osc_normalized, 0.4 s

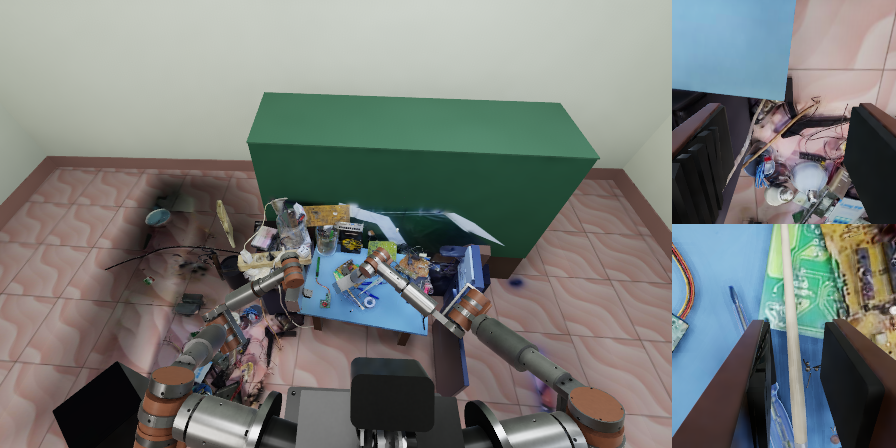R 551 62 58, 33 22 -92, 56 -83 0, 19. L 443 238 108, 0 -1 -100, -100 3 0, 44. Camera -93 63 1229, 63 4 -78, 5 -100 -1

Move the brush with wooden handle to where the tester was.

[-0.003, 0.016, -0.008, -0.013, -0.012, 0.040, 0.48, 0.000, 0.000, 0.000, 0.000, 0.000, 0.000, -0.23]
